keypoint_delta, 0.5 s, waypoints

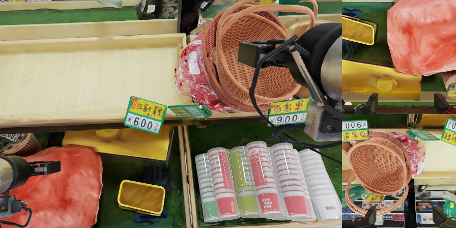R 169 241 311, -5 53 84, -100 0 -6, 88. L -364 605 259, -3 86 50, -100 0 -6, 88. Camera 1046, 0 81 59, 100 0 0

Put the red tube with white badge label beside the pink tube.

R499498500500500500500499500 L669542563504510484504507484
